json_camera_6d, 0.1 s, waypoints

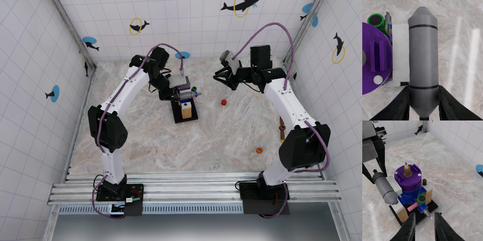R 144 -180 845, -78 -11 62, 45 -79 43, 19. L -19 -105 906, 53 36 77, 15 85 -51, 27. Camera 945, -4 -49 -87
{"right": {"position": [0.144, -0.180, 0.845], "rotation": [-0.437, -0.609, -0.662, 0.451, -0.785, 0.425], "gripper": 0.019}, "left": {"position": [-0.019, -0.105, 0.906], "rotation": [0.836, -0.380, -0.395, 0.147, 0.850, -0.506], "gripper": 0.027}}

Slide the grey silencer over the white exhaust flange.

{"right": {"position": [0.144, -0.178, 0.845], "rotation": [-0.438, -0.615, -0.656, 0.456, -0.780, 0.428], "gripper": 0.018}, "left": {"position": [-0.021, -0.098, 0.914], "rotation": [0.854, -0.384, -0.351, 0.185, 0.855, -0.484], "gripper": 0.017}}
